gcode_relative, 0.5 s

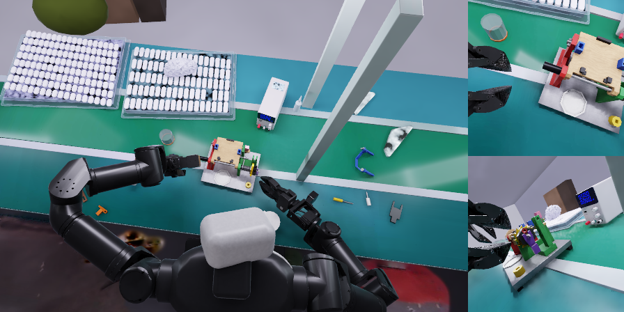R 392 -106 126, 65 71 -26, -48 12 -87, 23. L 437 240 128, 28 -15 -95, -95 -18 -25, 25. Camera 49 -5 1389, 34 2 -94, 5 -100 0

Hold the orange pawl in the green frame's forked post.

T1 G91 G1 X0.0 Y0.0 Z0.0 A0.0 B0.0 C0.0 S23.4
T2 G91 G1 X-51.0 Y61.8 Z14.6 A-12.5 B8.8 C5.4 S25.9
